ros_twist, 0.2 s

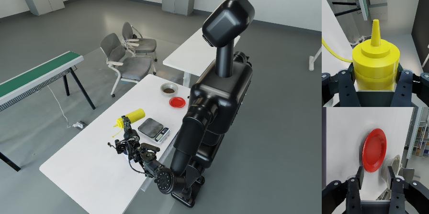R 246 -318 74, 80 24 -55, 52 16 84, 46. L 420 241 241, 86 -50 -10, 4 -14 99, 59. Camera -117 664 1010, 39 -59 -71, -83 -55 0

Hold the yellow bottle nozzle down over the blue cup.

right_twist: {linear: {x: 0.000, y: 0.000, z: 0.000}, angular: {x: 0.00, y: 0.00, z: 0.00}}
right_gripper: {position: 0.046}
left_twist: {linear: {x: 0.057, y: -0.066, z: -0.066}, angular: {x: 1.43, y: -0.64, z: -0.26}}
left_gripper: {position: 0.019}
